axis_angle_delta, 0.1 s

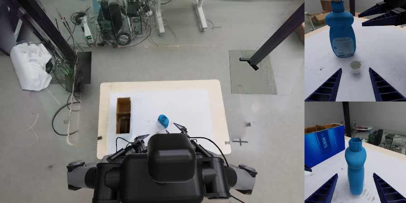R 280 -104 143, 75 64 -19, 65 -76 0, 71. L 215 31 95, 55 -78 -31, -82 -57 1, 56. Camera 57 41 1389, 31 -2 -95, -4 -100 1

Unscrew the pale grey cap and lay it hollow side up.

done
